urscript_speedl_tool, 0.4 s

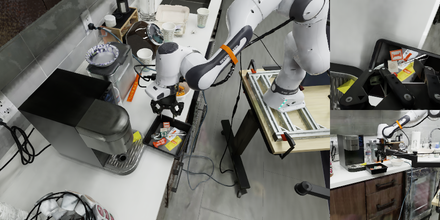R 9 751 524, -1 99 -12, 99 -1 -13, 54. Camera 833, 0 80 60, 100 0 0

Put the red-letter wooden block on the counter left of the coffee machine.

speedl(in_tool([0.000, 0.003, 0.086, 0.00, 0.00, 0.00]), a=5)
rq_move(99)
